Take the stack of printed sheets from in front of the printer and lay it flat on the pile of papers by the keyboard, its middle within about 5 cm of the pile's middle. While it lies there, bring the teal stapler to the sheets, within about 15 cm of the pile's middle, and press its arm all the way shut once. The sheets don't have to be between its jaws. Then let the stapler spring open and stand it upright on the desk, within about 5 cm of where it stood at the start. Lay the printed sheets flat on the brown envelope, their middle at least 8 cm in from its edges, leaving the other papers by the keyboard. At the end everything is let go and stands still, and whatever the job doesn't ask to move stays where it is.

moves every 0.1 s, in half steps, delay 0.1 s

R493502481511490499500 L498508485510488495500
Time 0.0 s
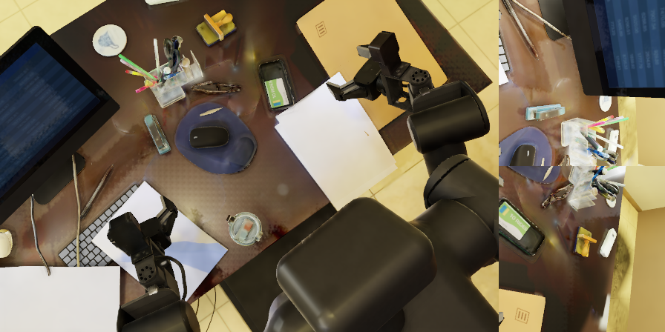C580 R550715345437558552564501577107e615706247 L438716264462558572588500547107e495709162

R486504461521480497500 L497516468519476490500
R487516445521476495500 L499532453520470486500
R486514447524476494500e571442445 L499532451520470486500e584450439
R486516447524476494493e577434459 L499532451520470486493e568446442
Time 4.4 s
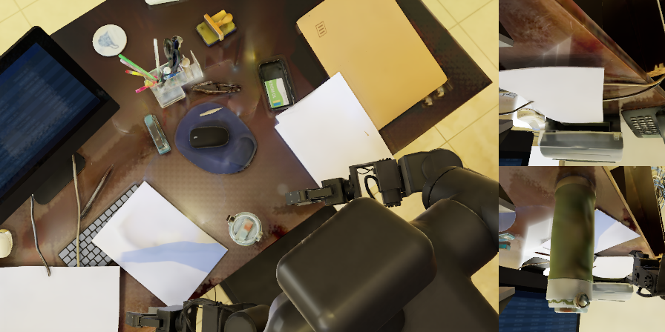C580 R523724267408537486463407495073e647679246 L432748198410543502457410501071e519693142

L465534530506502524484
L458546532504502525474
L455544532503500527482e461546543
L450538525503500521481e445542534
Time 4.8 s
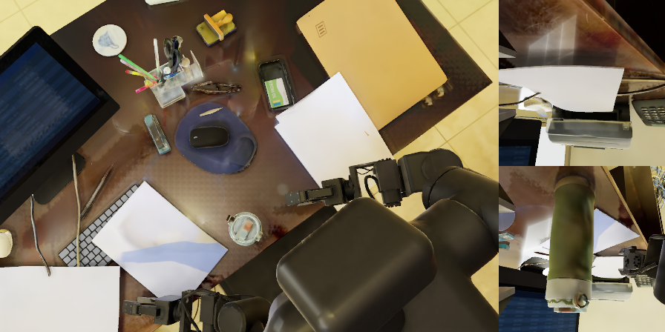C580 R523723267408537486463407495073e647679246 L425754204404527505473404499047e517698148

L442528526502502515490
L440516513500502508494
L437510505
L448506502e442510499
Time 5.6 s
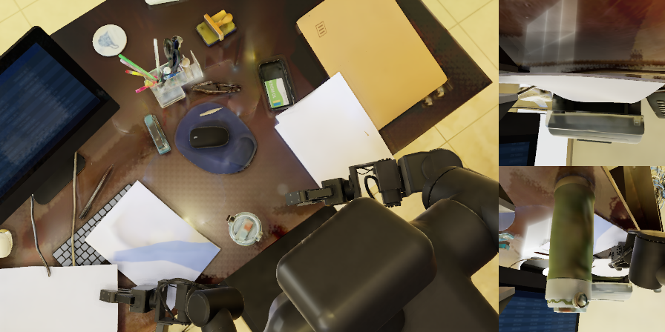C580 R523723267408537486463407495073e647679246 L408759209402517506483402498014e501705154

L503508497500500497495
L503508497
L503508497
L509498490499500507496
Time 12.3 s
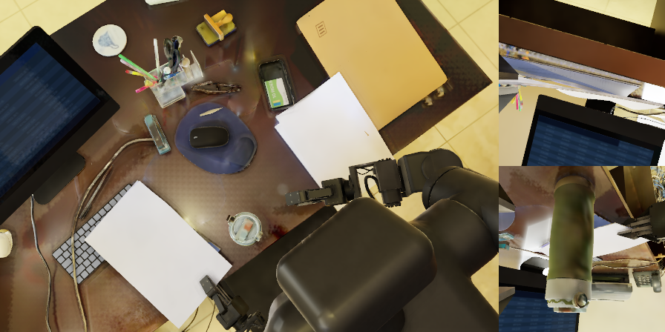C580 R523723267408537486463407495073e647679246 L472759219432508573476404489013e500686131

hold
hold
hold
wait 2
L519498479
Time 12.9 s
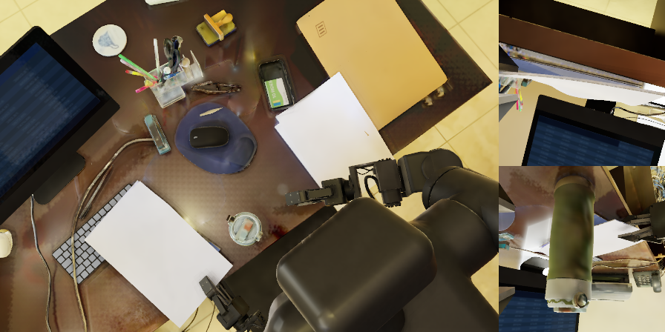C580 R523723267408537486463407495073e647679246 L472759219432508573476404489022e501686130

L537498458
L545494452494504500500
L543484458492506503500
L520458483484514509500
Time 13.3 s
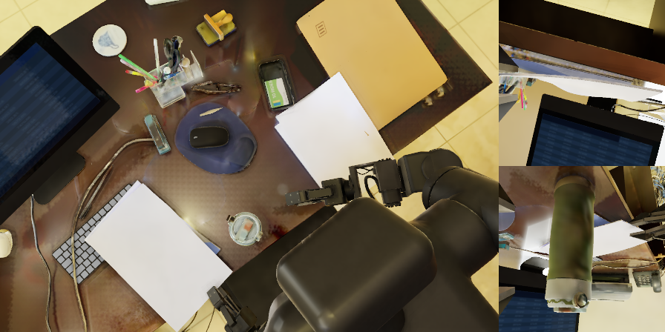C580 R523723267408537486463407495073e647679246 L478758212433508574478403491022e501682128

L503440505475520513500
L490432520473522516508e469448469
L490440523473522516508e468454476
L482456532474520517508
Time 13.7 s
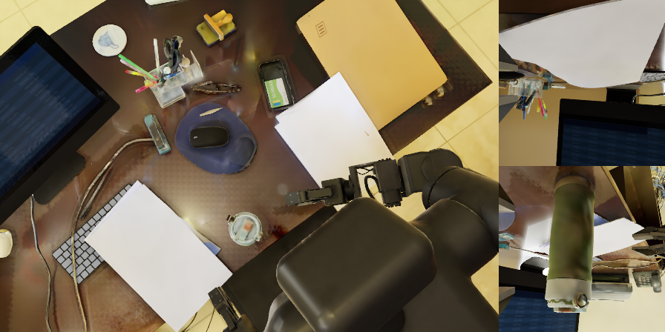C580 R523723267408537486463407495073e647679246 L479746213443516581488401511027e496673122

L478470542475520516500
L475482555475520516500
L471488563475522516500
L468492566475522516500
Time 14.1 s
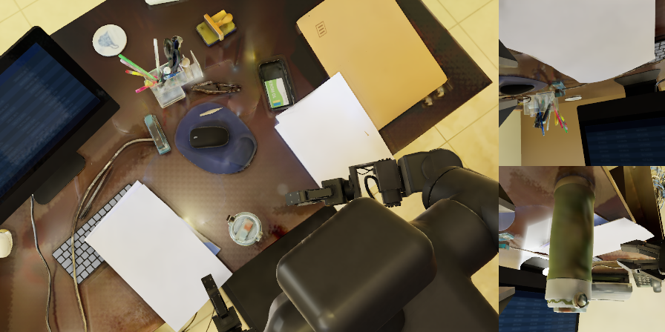C580 R523723267408537486463407495073e647679246 L474742222453527584503405532032e487671121

L468492566477522517500
L468492568477522517506
L466492569476522518506e453514520
L466490569477522520506e452512521
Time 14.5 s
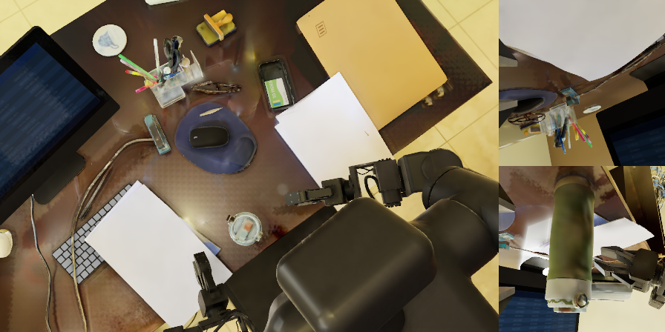C580 R523723267408537486463407495073e647679246 L469741235463539585519414548035e475673125

L464490567477522520500
L464490570477522517500
L464490570477522517500
L466490571476522518505
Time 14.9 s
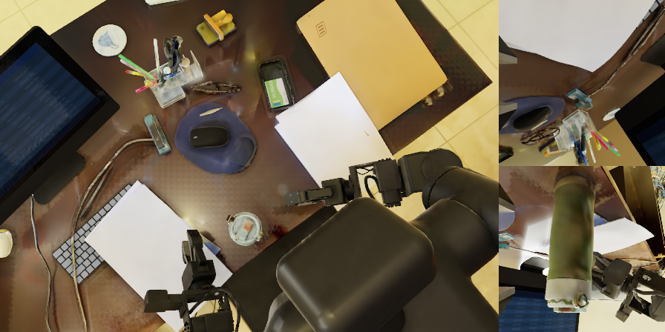C580 R523723267408537486463407495073e647679246 L463741247471551581537428559039e464676131

L466490571477522520505
L464488573478522518505
L464490573477522517500
L463488574478522518500
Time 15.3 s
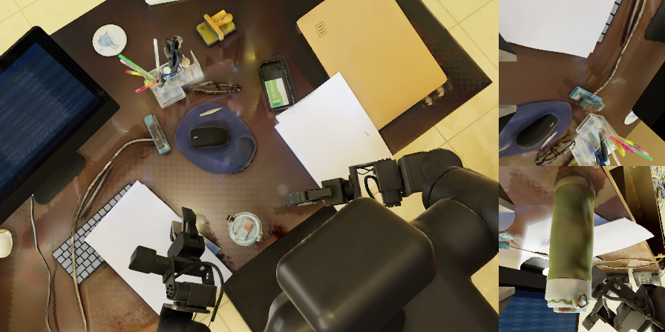C580 R523723267408537486463407495073e647679246 L457742262478565573557448564045e453681142

L464492573477522520500e473542570
L467494573480518517500e482546575
L465492576485514514500
L467496575485514514505
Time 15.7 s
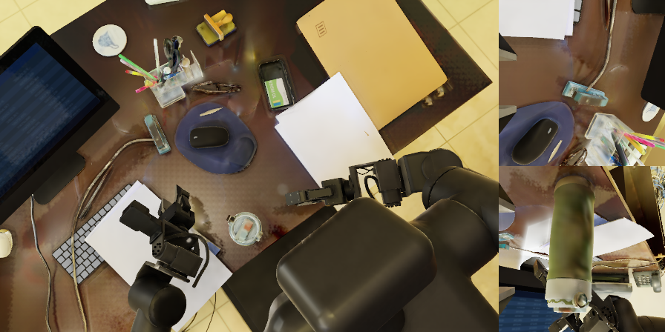C580 R523723267408537486463407495073e647679246 L451742273480573565569464562045e448687154

L469498574484514512505
L472496574485514511505
L472498574485514511500
L474500574485514511500
